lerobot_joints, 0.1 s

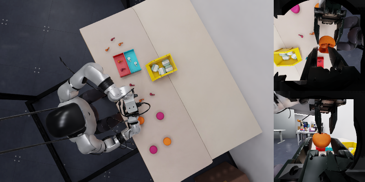R joints -18 -22 8 7 41 -9 71, 256 -26 149, 16 95 25, 98 -17 3, 49. L joints -124 34 -87 4 -52 65 -63, 270 -12 175, 3 -16 -99, -99 9 -4, 28. Camera 290 -60 1077, 3 8 -100, 92 -40 0
{"right_j1.pos": -18.2, "right_j2.pos": -21.8, "right_j3.pos": 7.9, "right_j4.pos": 6.6, "right_j5.pos": 40.6, "right_j6.pos": -9.1, "right_j7.pos": 70.6, "right_grip.pos": 60, "left_j1.pos": -123.6, "left_j2.pos": 34.3, "left_j3.pos": -86.8, "left_j4.pos": 4.1, "left_j5.pos": -52.3, "left_j6.pos": 65.2, "left_j7.pos": -62.7, "left_grip.pos": 35}

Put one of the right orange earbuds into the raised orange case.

{"right_j1.pos": -18.1, "right_j2.pos": -21.8, "right_j3.pos": 7.8, "right_j4.pos": 6.6, "right_j5.pos": 40.5, "right_j6.pos": -9.1, "right_j7.pos": 70.1, "right_grip.pos": 7, "left_j1.pos": -123.5, "left_j2.pos": 33.8, "left_j3.pos": -87.2, "left_j4.pos": 5.3, "left_j5.pos": -51.9, "left_j6.pos": 65.1, "left_j7.pos": -63.5, "left_grip.pos": 38}
